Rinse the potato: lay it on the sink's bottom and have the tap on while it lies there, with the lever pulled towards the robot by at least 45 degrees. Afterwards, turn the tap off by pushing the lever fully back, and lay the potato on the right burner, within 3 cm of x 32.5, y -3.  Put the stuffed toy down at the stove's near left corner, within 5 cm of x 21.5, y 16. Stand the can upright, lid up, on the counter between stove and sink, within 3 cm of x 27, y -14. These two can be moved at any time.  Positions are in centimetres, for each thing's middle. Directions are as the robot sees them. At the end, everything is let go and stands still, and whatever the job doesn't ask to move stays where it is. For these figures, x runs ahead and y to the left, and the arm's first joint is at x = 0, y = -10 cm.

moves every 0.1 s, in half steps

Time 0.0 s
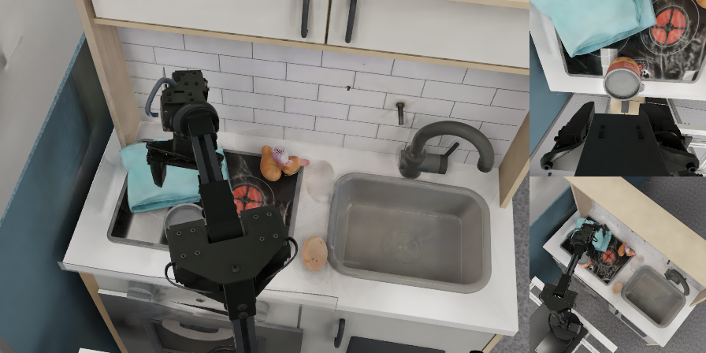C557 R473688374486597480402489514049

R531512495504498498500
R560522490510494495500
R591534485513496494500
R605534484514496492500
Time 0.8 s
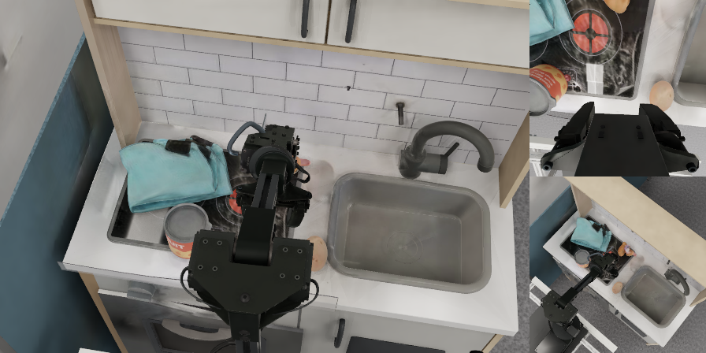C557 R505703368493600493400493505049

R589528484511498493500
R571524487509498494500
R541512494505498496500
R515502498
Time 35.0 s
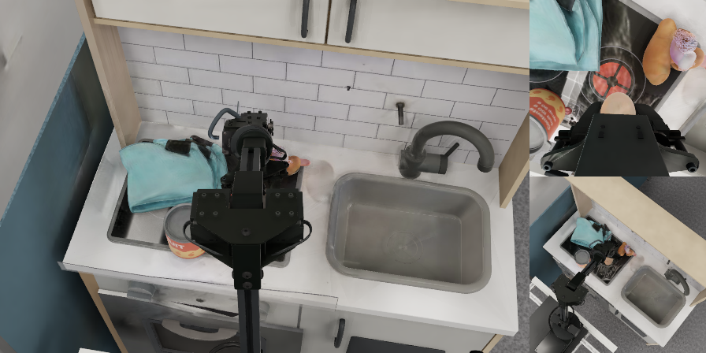C557 R497711383497600497405496468034

R467548504500492500490
R494548499
R502534497
R503518495498502499515
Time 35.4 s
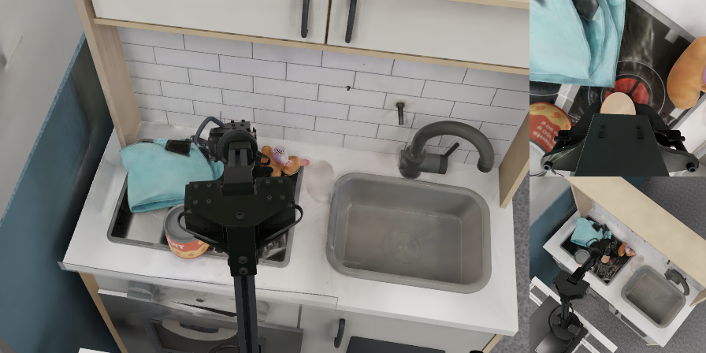C557 R492718385498600498407497463035

R503510495498502499515
R502506497500502500514
R504504498
R505504496
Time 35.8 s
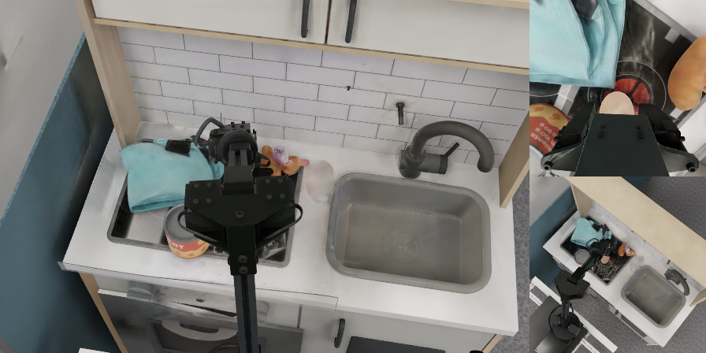C557 R492719385498600498407497464048

R505504496
R502504497
R502504497
R502504497
R504504498
R504504498
R504502498
R504502498
R504504498
R504504498
R502502497
R502504497
R504504498
R504504498
R504504498
R504504498
R502504497
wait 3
R501468498
R501434498
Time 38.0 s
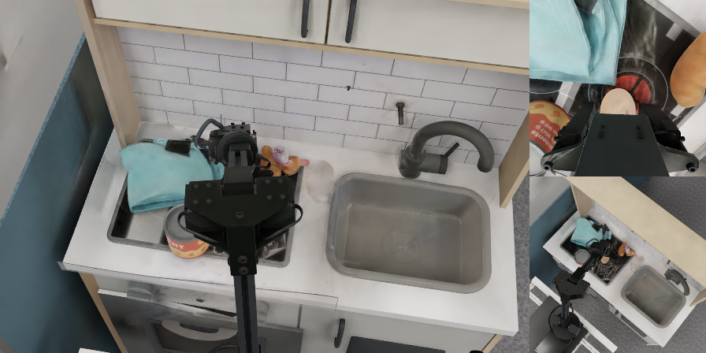C557 R492717383498600495407496464048

R497408498
R493394503
R475428483504470500480
R460462466504438500480
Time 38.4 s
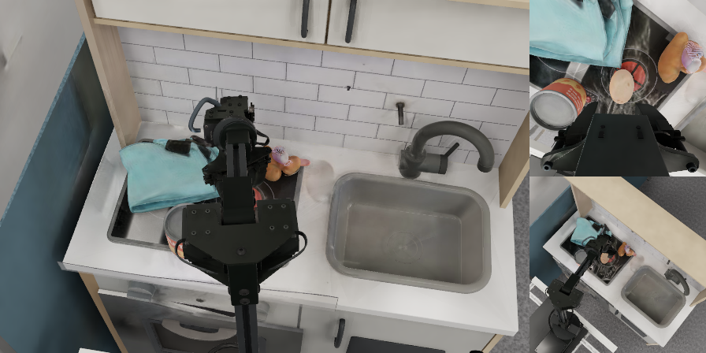C557 R491703382497600497408496460041

R441488448502422501487
R432502438500420500500
R428504433503422499500
R425504431502424501500
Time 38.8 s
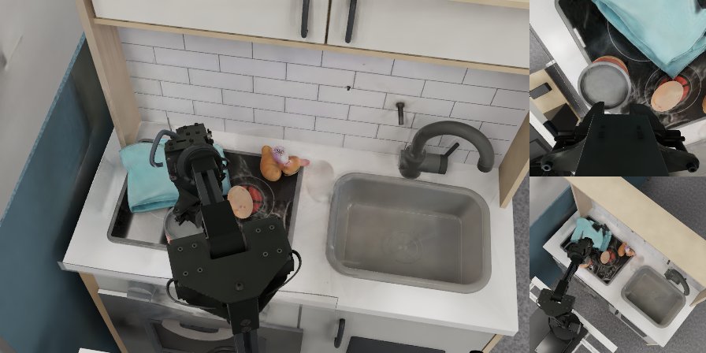C557 R477703368499600495447495415028

R435502442502424501500
R445500452502430501500
R470500472502460501500
R487498490503484499500
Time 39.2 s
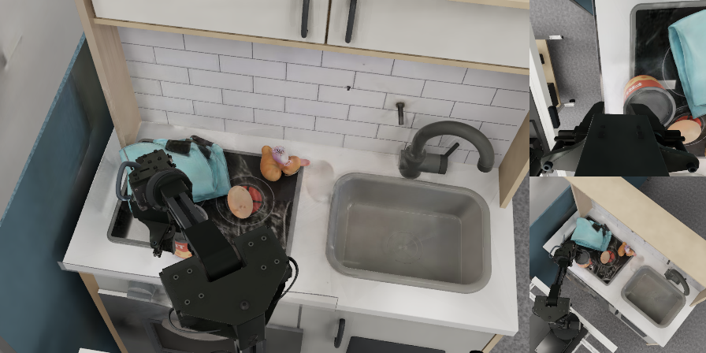C557 R469704360500600495481495402028

R497496501
hold
hold
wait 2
R513504506
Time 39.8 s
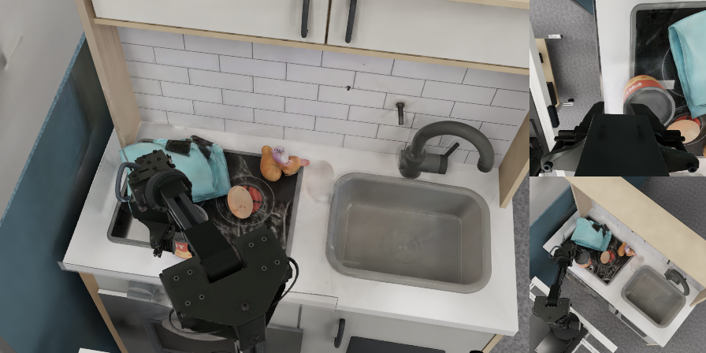C557 R469703360501600495483496402028

R526512511
R524520507
R517524503
R507526500
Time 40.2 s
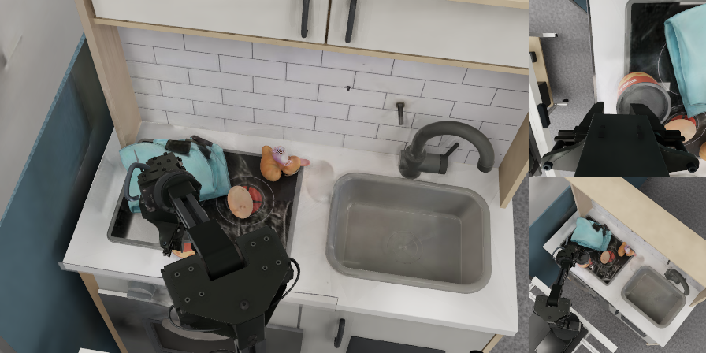C557 R472706362500600498484498401028

R504530498
R503520499500500500472
R504510498498500499472
R502504497498500499485
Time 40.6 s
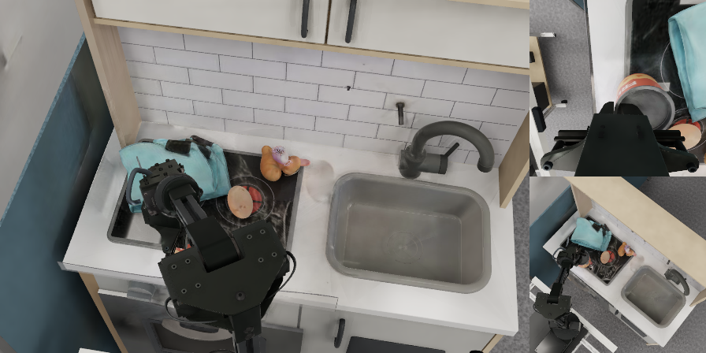C557 R472709362500600498484498401007

R501502498498500499493
R504502498498500499493
R501502498497500501493
R501476498
R504450498
R503432499
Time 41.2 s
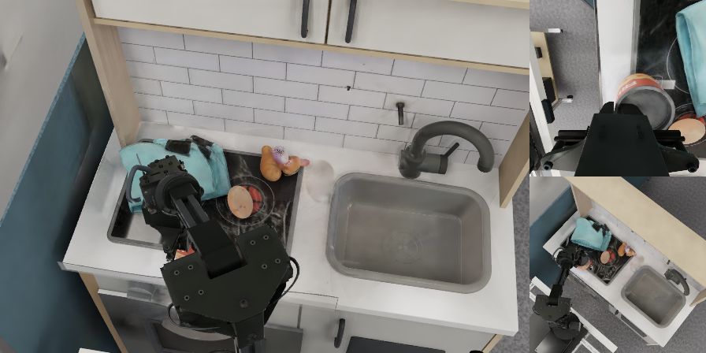C557 R473706360501600494485494401007

R498420508
R499448506
R499478506
R501494503
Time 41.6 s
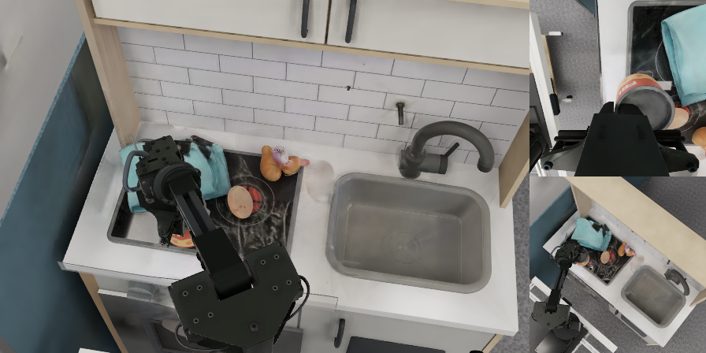C557 R472697361500600496484496401007

R501496503
R501496503
R501496503
R501496503
R501496503
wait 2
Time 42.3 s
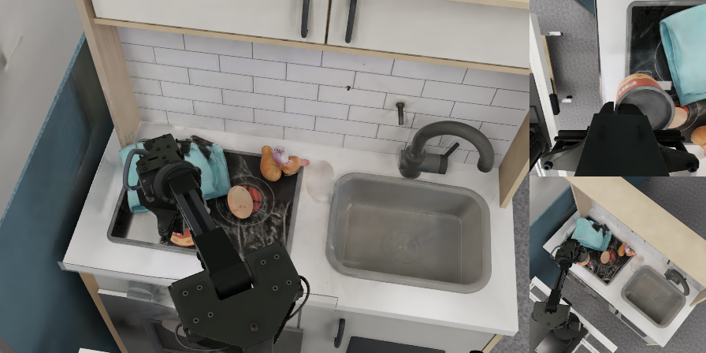C557 R472696361500600496484496401007

hold
hold
R534504497
R568506499503500499493
R603508500503506499493
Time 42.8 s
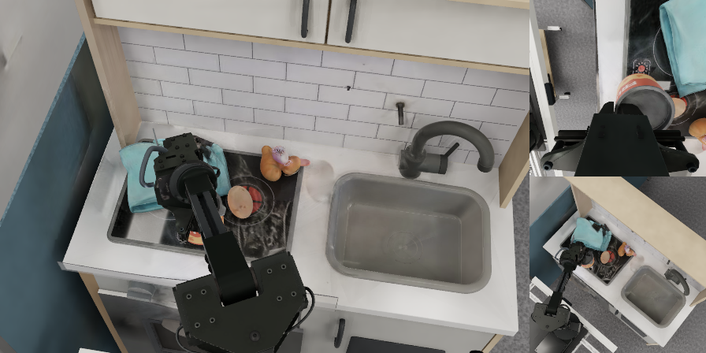C557 R480696362500600496487496401007

R618510499503506499493
R626512497503508499493
R626514497503508499493
R621524497503510499493
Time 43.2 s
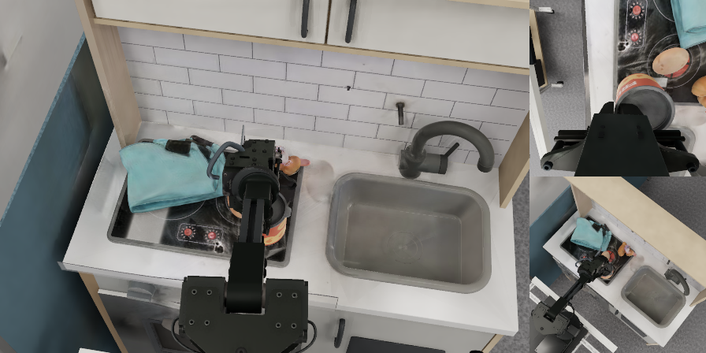C557 R503698362500600499488499401007

R618534494503510499493
R580544492500508500493
R541552490497508501493
R514544492
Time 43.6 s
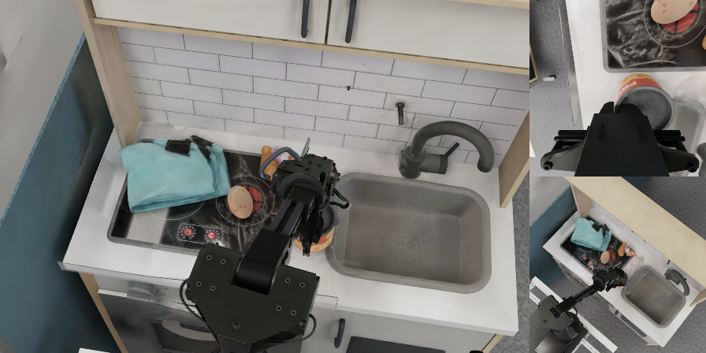C557 R517705362501600501484501401007

R501534494
R498520496500500500514
R498512496500500500513
R498506496499500502511
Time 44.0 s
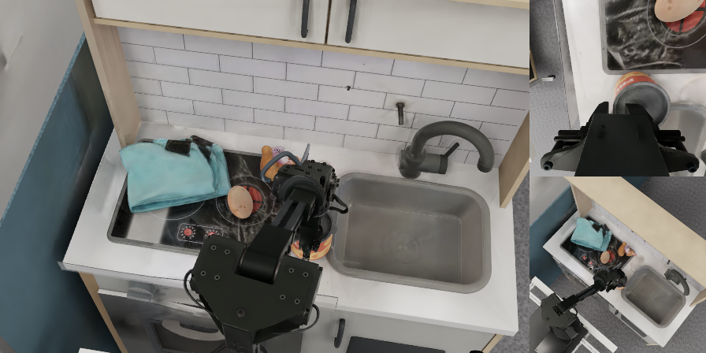C557 R517707362501600501484501401019

R496506495
R499506495
R498506496
R496506495
R496506495
R496506495
R496506495
R496506495
